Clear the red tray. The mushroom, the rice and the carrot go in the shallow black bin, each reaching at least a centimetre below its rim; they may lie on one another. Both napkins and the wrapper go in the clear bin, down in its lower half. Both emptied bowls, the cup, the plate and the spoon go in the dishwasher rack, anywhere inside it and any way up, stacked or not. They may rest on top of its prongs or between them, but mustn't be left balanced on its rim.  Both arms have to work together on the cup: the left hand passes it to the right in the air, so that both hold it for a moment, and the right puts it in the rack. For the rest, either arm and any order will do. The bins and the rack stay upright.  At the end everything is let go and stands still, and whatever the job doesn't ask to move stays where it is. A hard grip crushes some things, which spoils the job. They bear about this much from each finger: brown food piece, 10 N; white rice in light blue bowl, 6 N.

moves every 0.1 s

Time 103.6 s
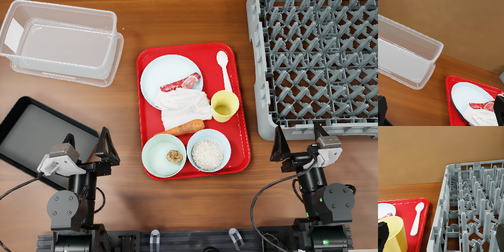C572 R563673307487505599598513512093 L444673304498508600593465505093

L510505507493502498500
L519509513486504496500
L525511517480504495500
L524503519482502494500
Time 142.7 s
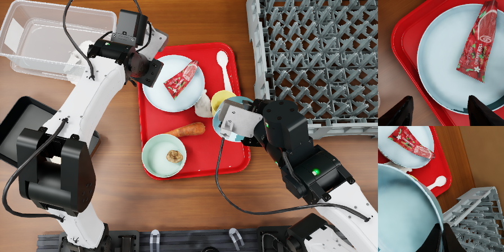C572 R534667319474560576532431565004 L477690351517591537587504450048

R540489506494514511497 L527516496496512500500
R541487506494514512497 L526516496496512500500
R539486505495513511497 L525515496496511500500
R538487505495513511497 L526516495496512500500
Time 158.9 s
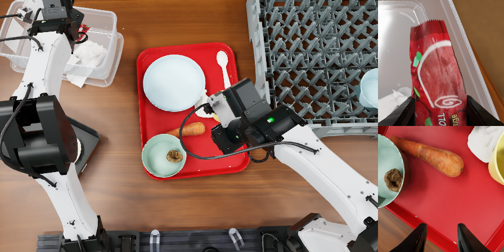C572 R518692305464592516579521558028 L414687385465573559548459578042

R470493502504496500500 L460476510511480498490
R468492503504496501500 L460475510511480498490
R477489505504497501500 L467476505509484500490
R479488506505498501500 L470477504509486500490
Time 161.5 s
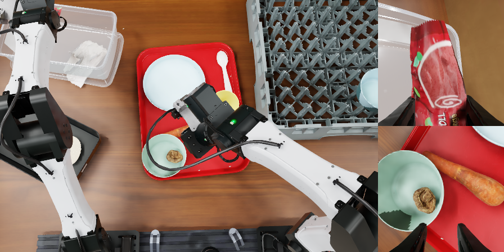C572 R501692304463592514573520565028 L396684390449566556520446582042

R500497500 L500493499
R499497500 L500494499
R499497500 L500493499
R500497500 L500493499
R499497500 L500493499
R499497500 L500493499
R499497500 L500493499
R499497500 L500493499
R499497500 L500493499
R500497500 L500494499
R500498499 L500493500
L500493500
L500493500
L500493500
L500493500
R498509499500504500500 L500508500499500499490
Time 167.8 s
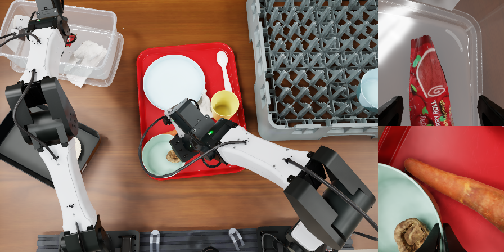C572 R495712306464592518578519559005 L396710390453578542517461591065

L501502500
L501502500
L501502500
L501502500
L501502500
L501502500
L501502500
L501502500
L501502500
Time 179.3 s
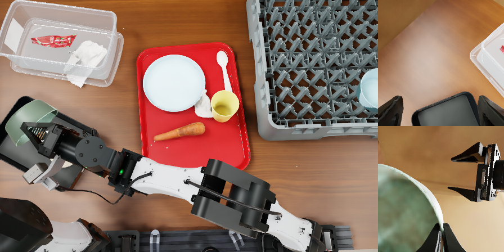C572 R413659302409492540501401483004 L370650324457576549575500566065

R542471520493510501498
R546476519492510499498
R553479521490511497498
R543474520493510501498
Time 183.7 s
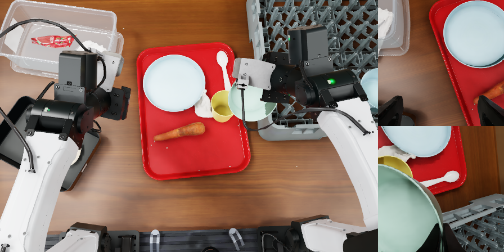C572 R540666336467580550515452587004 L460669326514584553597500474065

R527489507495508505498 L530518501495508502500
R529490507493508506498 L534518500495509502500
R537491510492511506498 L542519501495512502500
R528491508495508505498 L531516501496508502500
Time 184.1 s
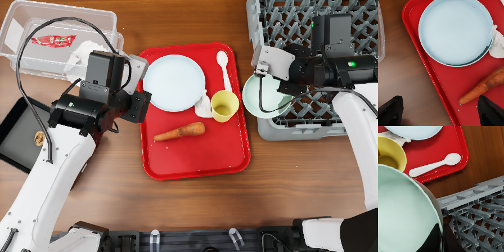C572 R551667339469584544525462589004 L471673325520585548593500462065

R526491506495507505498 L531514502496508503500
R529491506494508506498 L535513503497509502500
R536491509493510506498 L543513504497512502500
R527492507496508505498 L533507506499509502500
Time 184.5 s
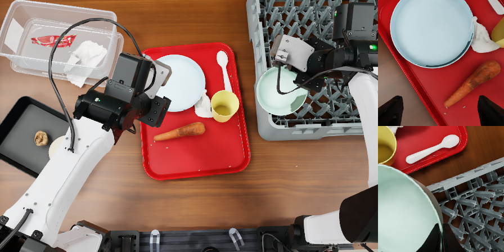C572 R560668341470587539535472589004 L482678324524588542588500452065

R525492506496507505498 L534504507499509502500
R527492505494508506498 L539504507500511502500
R535493508493511506498 L546507506499513502500
R526493506496508505498 L535507505499510502500
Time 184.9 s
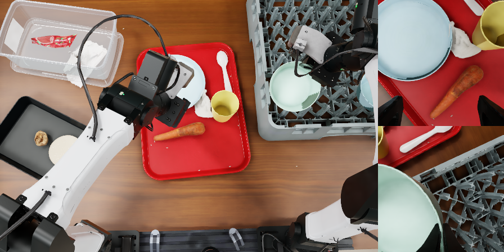C572 R570669343470589534544481588004 L493680324527588538582500442065

R524494505496508505498 L535507505500511502500
R524494504494509506498 L540506506500512502500
R529496506494511507498 L546508505500514502500
R524497505495510506498 L538508503499512501500
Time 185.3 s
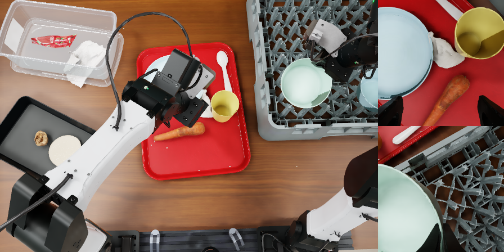C572 R578671345469590530552490585004 L504682325530589534575501433065

R515499502496509506498 L533507503499510501500
R508499500497508506498 L531504503499510500500
R506499499497508506498 L531505502499509501500
R506500499496508505498 L527506501499509501500
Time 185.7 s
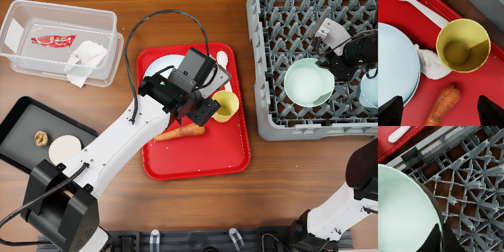C572 R580673346467590527557495582004 L511683326532589532569501428065

R506499499497507505498 L523506500499507501500
R506498499497507504498 L520506500498506501500
R506496499498506504498 L519505500498506501500
R505495499498506504498 L518506500498506501500
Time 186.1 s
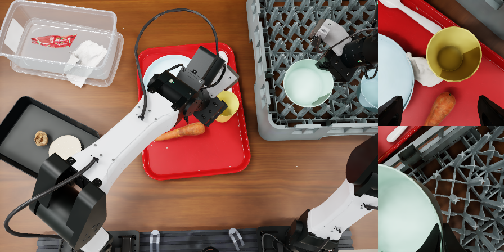C572 R581675346467591525560499580004 L515684326533589530566501425065

R505496499498506504498 L517506499498506501500
R505496498498506504498 L518507498498506501500
R505494498499505503498 L515506498499505501500
R504493498500505503498 L513506498499504501500
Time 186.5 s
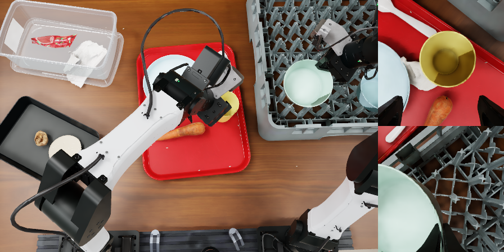C572 R581676346466591525562501579004 L517685326534590529563501423065

R504492498500504503498 L510505499499503501500
R504492498500504503498 L509505500
R504493498500503503498 L509505500
R503493498500503503498 L509505500
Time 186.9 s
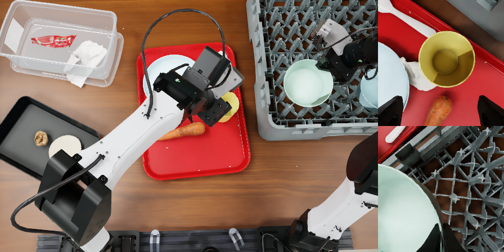C572 R581676346466591525562502578004 L518685326534590529563501422065

R503493498500503502498 L509505500
R503492498500503502498 L508504499
R503492498500503502498 L505502499
R503492498500503502498 L502500499
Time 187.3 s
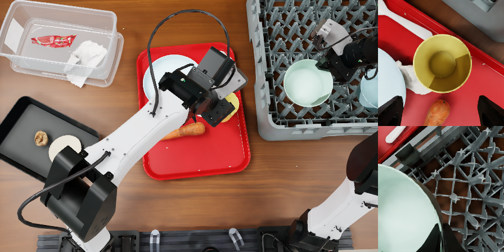C572 R581676347466591525562502578004 L520686326534590527562501421065

R503492498500503502498 L501499500
R503493498500503502498
R503493499501503502498
R502495499
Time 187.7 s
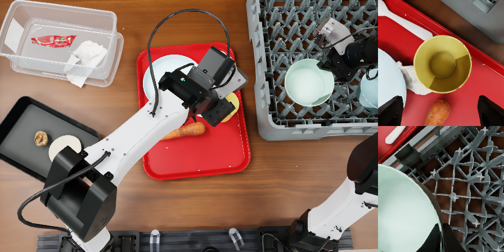C572 R582676346466590525563502577004 L520686326534590528562501421065

R501495498
R501495498
R501495498
R500495498
R500495498
R500495498
R500495498
R500495498
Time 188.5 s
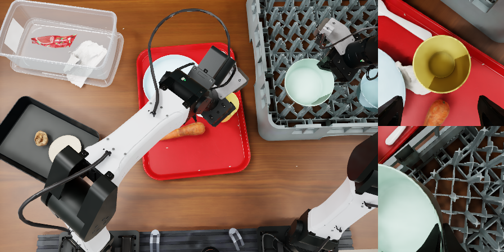C572 R582676346465590526564503577004 L520686326534590527561501421065

R501495498
R501496499
R500496499
R500496499
R500496499
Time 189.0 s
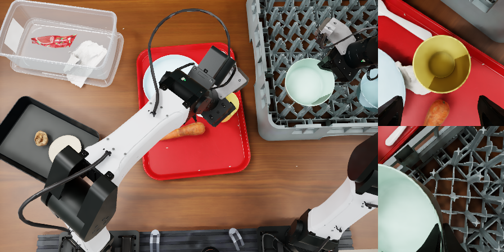C572 R582675346465590526564503576004 L520686326534590527561501421065

R499505497497500500498 L500501500500500500527
R498515496494500501498 L500501500500500500527
R498521497492500501498 L506513504500500500513
R499526497491500501498 L513525508
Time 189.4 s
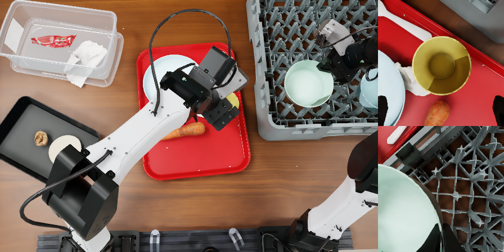C572 R582678346464590523565507576004 L521687327535590527561501421091

R499526497491499501498 L516533510
R499519497493499500498 L510526506
R499517497494499499498 L506521505
R499515499495499499498 L505516506
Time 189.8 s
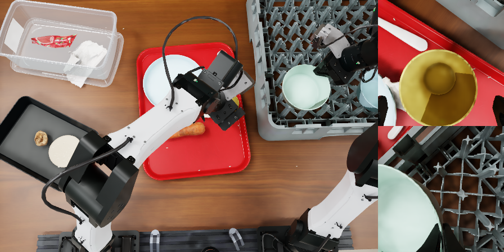C572 R582682345462591518565512575004 L525695329535590527560501420091

R499516499495499499498 L505518505
R500516498495499499498 L503519503
R500514498495499498498 L502517502
R500512498495499498498 L501514502
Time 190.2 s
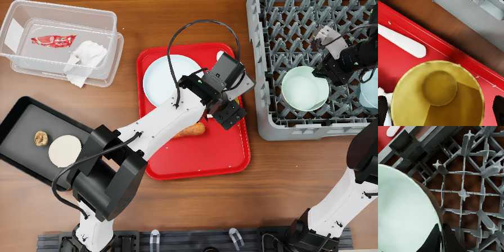C572 R582685345462591515565514575004 L527700331535590527560501420091

R500512498495499498498 L500513502
R500511500496499498498 L500513502
R500510501497499498498 L500513502
R500509500497499498498 L500512501
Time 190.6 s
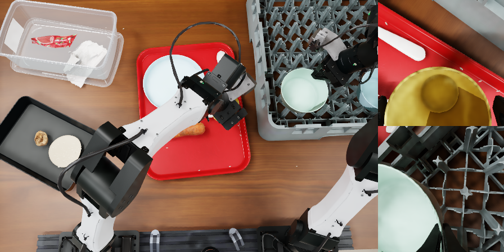C572 R582687345462592513565517574004 L528703331535590527560501420091

R500507500 L499509500
R500506500 L499507500
R500506501 L498506500
R499506500 L497505500
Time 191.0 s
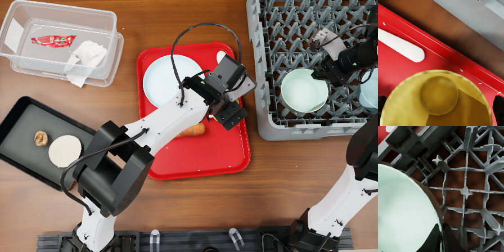C572 R582687345462592512565517574004 L529703331535590527559501420091

R499506500 L497505500
R499506500 L497505500
R499506500 L497505500
R499506500 L497505500
R499506500 L497506499
R499505500 L496506498
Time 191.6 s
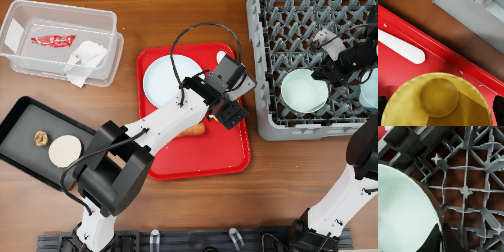C572 R583687345463592512565517574004 L529703332536589527560500420091

R499504500 L496506498
R499504500 L496506499
R499504500 L496505499
R499504500 L496505499
R499504499 L496505499
R500504499 L496505499
R500504498 L496505499
R500503498 L496505499
R500503498 L496505499
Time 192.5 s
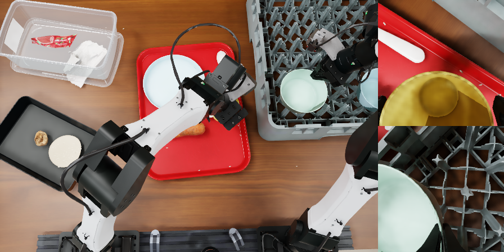C572 R582688345463592511565517574004 L529704332535590527561500421091

R500503498 L497504499
R500503499 L497503499
R500503499 L497503499
R500503499 L498503499
R500503499 L498502500
R500503499 L498502500
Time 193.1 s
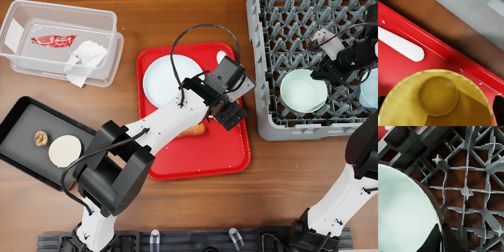C572 R582688345463592511565517574004 L529704331535590527561500421091

R500503499499500500526 L499502500499500501477
R500503499499500500526 L499502500499500501477
R500501499500500501517 L499501500500500500489
R500496499 L499501500500500500494
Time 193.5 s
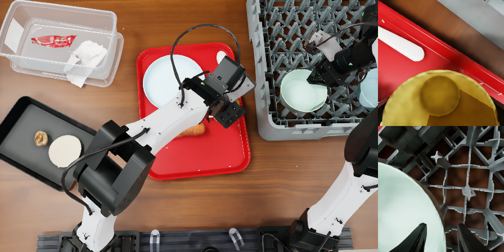C572 R582690345464593508564518574028 L529704331535590527561500421075

R500494499 L498501500500500501494
R500494499 L498501500500500501494
R500494499 L498501500500500501504
R500494499
R500494499
R500495499
R500495499
R499495499
R499495499
R499495499
R499495499
R499495499
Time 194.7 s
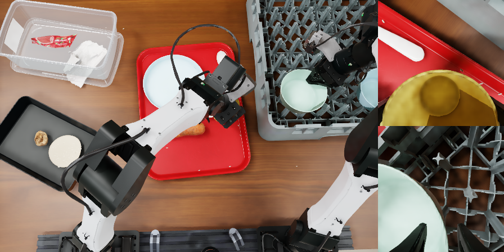C572 R582690345463592508564519574028 L529704331535590527561500421075

R500495499
R501495499
R501495500
R501494500
R501494500
R501494500
R501494500
R501494500
R501494500
R501494500
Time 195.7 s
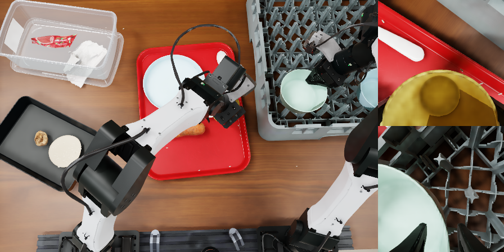C572 R581690345462592508564519574028 L529704331535590527561500420075

R501495500
R501496500
R501498500
hold
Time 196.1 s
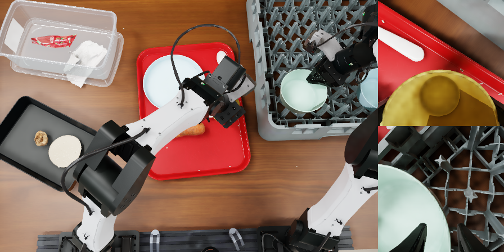C572 R581689345462592510564518575028 L529704331535590527561500420075

hold
R501485499505500498540 L500493501501499499500
R501470499509500497540 L501485502502500497500
R501457499513500496540 L502478503504500496500
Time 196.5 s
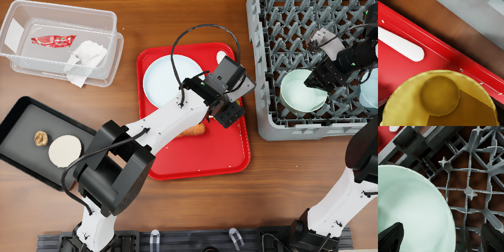C572 R581685344463592512564516575067 L529704331535590527561500420075

R501464500511500496526 L502476502504500496500
R495466498514500498514 L502456503508500493500
R490466496517499499500 L503435504512499489500
R479473494520498503500 L498424506514499482500
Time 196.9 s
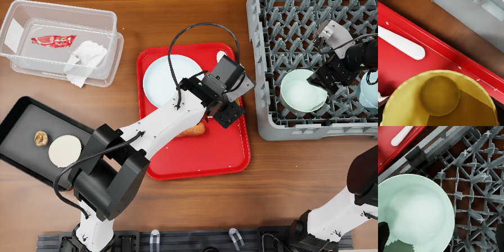C572 R580671343467589532564497577092 L528699331537588529560501420075

R471480494522496506500 L491421507514499477500
R476493495513497506500 L492442505509500481500
R470502494511495509500 L486456504506501480500
R466504497514493510500 L485463502506504476500
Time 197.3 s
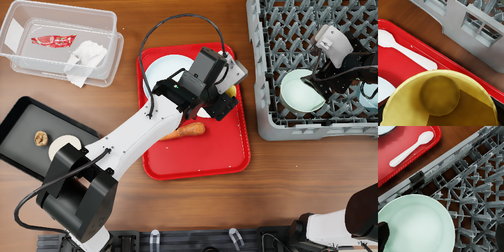C572 R573667342462578549561481577092 L523686333551577538562498422075

R459505494516491512500 L477462500507505473500
R456502493517489513500 L476457499509507471500
R456503492515488514500 L477456496511510471500
R456505491514487515500 L477459494511512472500
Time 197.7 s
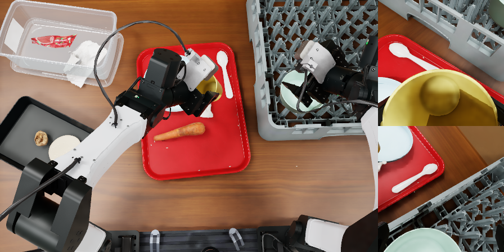C572 R563667341451563560555468577092 L514681336566561543561491421075

R456506491513486515500 L476462492513514474500
R455506490513485515500 L476462491515515475500
R456507489512484514500 L476462490517516478500
R457507488510483514500 L475462489518517479500
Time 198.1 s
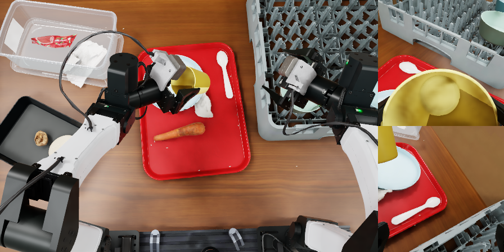C572 R549667340433539563546454576092 L501676338582535545551489415075

R458508488509482513500 L474462488520519482500
R458509488509481512500 L473466487521519484500
R458514488507480511500 L485476486514516489500
R459519488505480510500 L496488485506513494500
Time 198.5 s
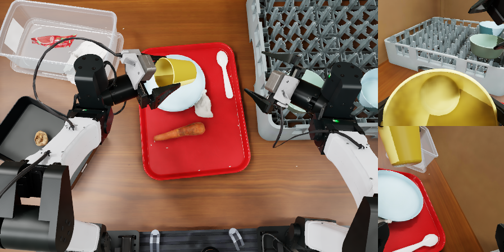C572 R537666337418519555535440572092 L492668338590515541541499409075

R472518491499486508500 L503491487503510497500
R475518492497487507500 L503490491503507498500
R476515494500488506500 L501491494503504498500
R475516494500488505500 L501490496503503498500
